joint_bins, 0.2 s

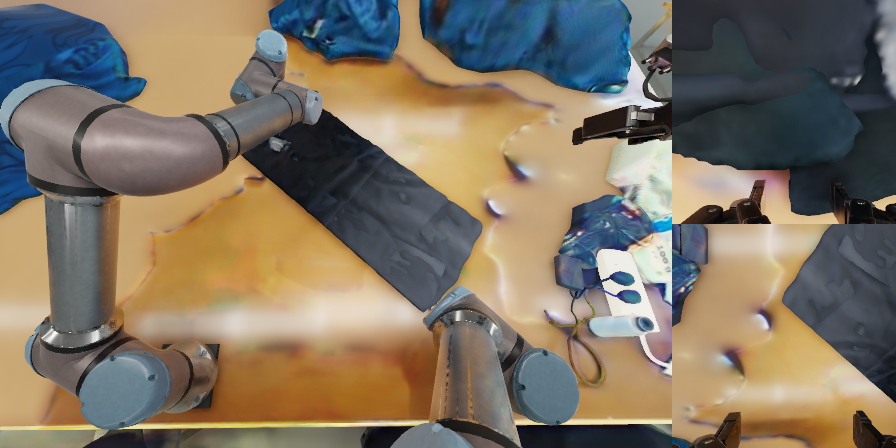R joints 44 -126 111 -94 -71 -41, 374 -430 408, 45 1 -89, 2 100 2, 88. L joints 65 -41 70 -125 -71 -70, 808 229 23, 23 26 -94, -73 68 0, 54. Camera 77 1 759, 39 -1 -92, -1 -100 0

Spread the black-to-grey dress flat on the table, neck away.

128 128 128 128 128 128 255 128 128 128 127 128 128 159
